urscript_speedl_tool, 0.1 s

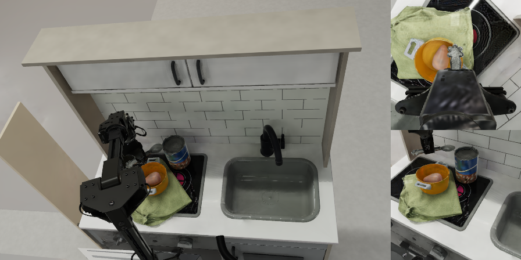R -282 752 524, 0 100 3, -51 -3 86, 13. Camera 927, -14 78 61, 98 18 0

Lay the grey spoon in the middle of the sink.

speedl(in_tool([-0.064, -0.115, -0.016, 0.00, 0.00, 0.00]), a=5)
rq_move(255)
